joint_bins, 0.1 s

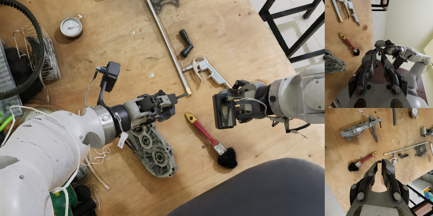R joints 62 -31 -89 -130 -29 0 4, 347 -195 181, 41 53 -74, 91 -33 27, 10. L joints -38 -99 79 -96 -134 -52 -35, 387 -85 244, 2 -92 -40, 3 -40 92, 7. Camera 194 28 1017, 23 -11 -97, -44 -90 0

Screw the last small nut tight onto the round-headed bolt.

111 129 135 132 117 139 118 0 128 130 129 121 140 130 144 0
